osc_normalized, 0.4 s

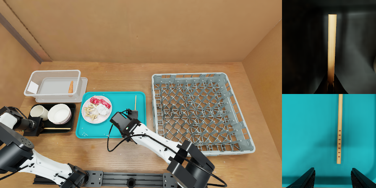R 248 14 73, 32 4 -95, 2 -100 -3, 41. L 242 541 22, 12 -2 -99, 99 2 12, 4. Camera 52 -38 842, 47 1 -88, 3 -100 0

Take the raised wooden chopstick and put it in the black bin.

[0.000, 0.002, -0.001, -0.004, -0.001, -0.009, 0.15, 0.002, -0.003, -0.001, 0.000, 0.000, 0.000, 1.00]
